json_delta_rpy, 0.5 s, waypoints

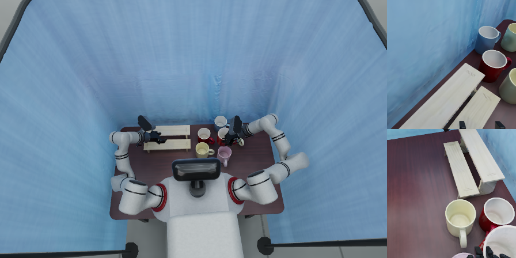R 336 -176 211, 13 54 -83, 97 -24 -1, 7. L 384 174 211, 36 -48 -80, -79 -61 1, 45. Camera -191 22 1387, 46 -3 -89, -7 -100 -1

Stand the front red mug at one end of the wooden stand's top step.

{"right": {"position": {"x": 20.5, "y": 151.4, "z": 2.2}, "rotation": {"roll": 0.3, "pitch": -0.5, "yaw": 3.8}, "grip": 0.00}, "left": {"position": {"x": 40.8, "y": -112.1, "z": 52.6}, "rotation": {"roll": -2.0, "pitch": -2.5, "yaw": -25.9}, "grip": 0.51}}
